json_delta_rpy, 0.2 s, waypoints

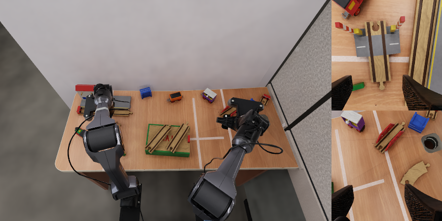R 226 -273 199, 44 -11 -89, -23 -97 0, 67. L 317 272 87, 0 16 -99, 100 5 1, 65. Camera -130 13 921, 50 -1 -86, -2 -100 0

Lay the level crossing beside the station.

{"right": {"position": {"x": -0.1, "y": 0.1, "z": 0.1}, "grip": 0.66}, "left": {"position": {"x": 0.4, "y": 1.1, "z": -10.3}, "rotation": {"roll": 0.5, "pitch": 0.0, "yaw": 5.2}, "grip": 0.66}}
